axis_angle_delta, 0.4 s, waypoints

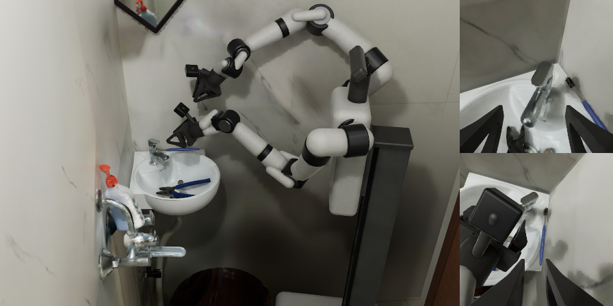R 520 -107 283, 64 0 -77, 32 -91 27, 19. L 602 -64 140, 88 -17 -45, -19 -98 0, 56. Camera 159 1513 1181, 12 -82 -56, -99 -15 0

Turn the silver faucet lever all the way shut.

done
